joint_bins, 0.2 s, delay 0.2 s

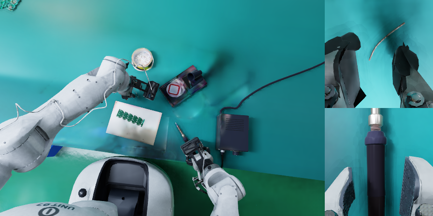R joints -120 -60 107 -110 -67 -39 29, 296 -305 25, 56 44 -70, 62 -79 0, 36. L joints 22 -105 -20 -22 80 -57 -32, 492 -46 17, 5 -19 -98, -97 22 -9, 23. Camera 275 -190 945, 17 2 -99, 12 -99 0

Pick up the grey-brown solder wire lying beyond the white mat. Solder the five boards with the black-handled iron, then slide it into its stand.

128 128 128 128 128 128 128 77 128 128 128 128 128 128 128 48
